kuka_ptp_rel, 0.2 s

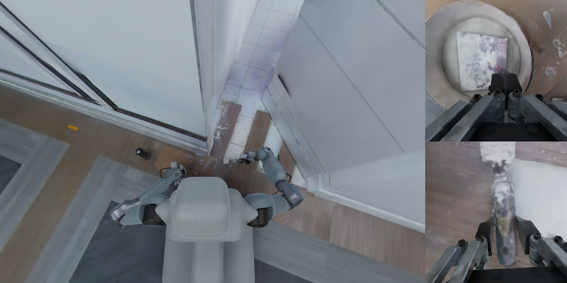R joints -51 45 -7 71 -9 2 -59, 364 -256 66, 3 47 -88, 100 -7 0, 30. L joints 73 -43 9 -111 -95 23 -64, 259 233 103, 20 5 -98, 27 -96 0, 0. Camera 37 -33 1549, 32 0 -95, 0 -100 -1

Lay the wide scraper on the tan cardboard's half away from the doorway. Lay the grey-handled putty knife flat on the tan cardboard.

R: GRIP(0.0)
L: PTP_REL {A1 -1.90, A2 -2.18, A3 0.60, A4 2.39, A5 -1.17, A6 2.10, A7 -2.59}
L: GRIP(26.0)
